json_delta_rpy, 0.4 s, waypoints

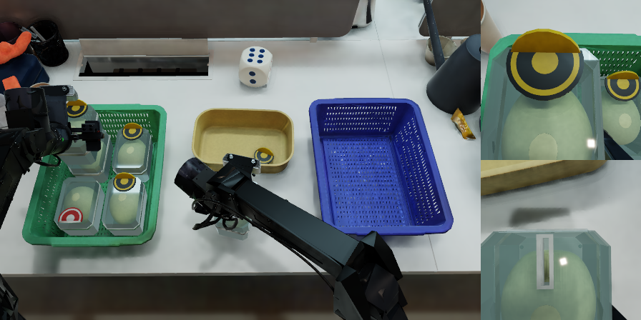R 353 21 79, 37 -12 -92, -26 -97 3, 78. L 479 368 160, 62 1 -78, 3 -100 1, 78. Camera -1 4 872, 51 1 -86, 2 -100 0

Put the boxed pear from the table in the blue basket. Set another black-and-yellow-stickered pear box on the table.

{"right": {"position": {"x": 53.7, "y": -88.5, "z": 100.5}, "rotation": {"roll": 0.0, "pitch": -0.4, "yaw": 6.3}, "grip": 0.71}, "left": {"position": {"x": -49.2, "y": -129.1, "z": 34.6}, "rotation": {"roll": 0.3, "pitch": -0.3, "yaw": -5.1}, "grip": 0.71}}
